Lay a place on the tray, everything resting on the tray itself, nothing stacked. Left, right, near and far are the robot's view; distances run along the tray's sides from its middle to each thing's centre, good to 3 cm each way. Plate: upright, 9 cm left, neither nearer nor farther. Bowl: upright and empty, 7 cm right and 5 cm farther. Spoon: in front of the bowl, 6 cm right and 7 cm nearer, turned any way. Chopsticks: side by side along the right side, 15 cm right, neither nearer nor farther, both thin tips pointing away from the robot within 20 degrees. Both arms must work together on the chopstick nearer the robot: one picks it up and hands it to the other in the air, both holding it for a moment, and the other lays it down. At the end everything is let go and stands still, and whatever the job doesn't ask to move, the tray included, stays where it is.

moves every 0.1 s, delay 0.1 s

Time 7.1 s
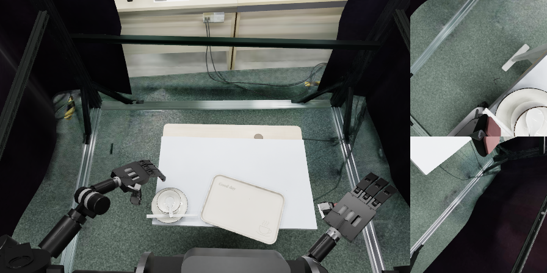C561 R632790331505536593600498495117e631785224 L421845363569558457510434426122e351773278

L498471502
L498494502
hold
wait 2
L503503496500501500500e501501498
L512509487500505500500e503503496
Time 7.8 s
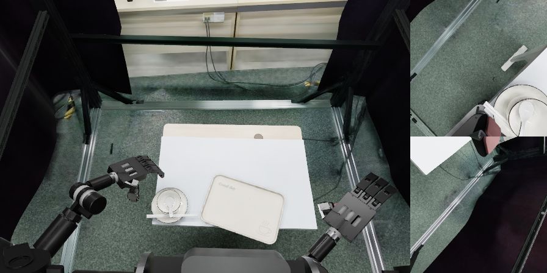C561 R632790331505536593600498495117e631785224 L421836363569559457509434425122e349771277

L523515474500510500500e506505494
L532520463500514499500e508507491
L538522455500517498500e509508490
L542521450500518496500e510509488
L544518447500518495500e511509487
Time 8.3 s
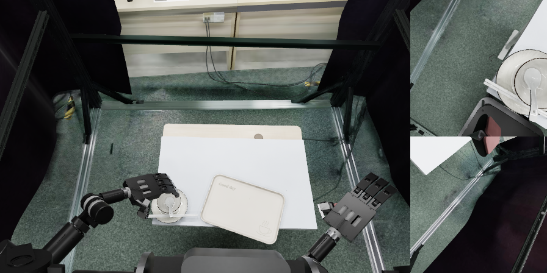C561 R632790331505536593600498495117e631785224 L436845344557558442489435424122e352775273

L544514447501516495500e511509487
L541511451502515494500e510507488
L534507458501513494500e509506490
L526503468501508496500e507505492
L516502481501504497500e503502495
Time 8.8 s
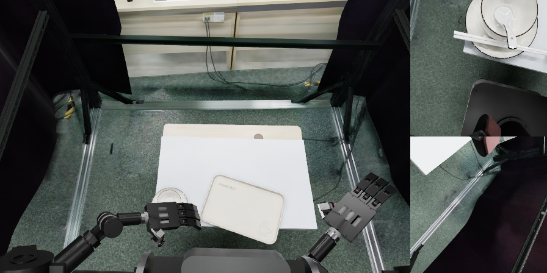C561 R632790331505536593600498495117e631785224 L456851318544555429462440430122e357779267

L505501493e502501499
hold
hold
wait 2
L503506504498501502500e507502510
L507519512495504507500e522505528
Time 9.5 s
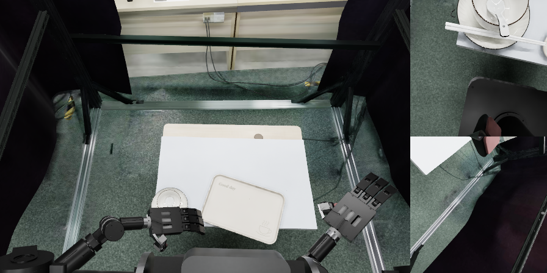C561 R632790331505536593600498495117e631785224 L459852315542555428459440431122e359779267

L508524519494505511500e533504540
L507516518495503509500e526502532
L504506509499501503500e511500514
L501501502
hold
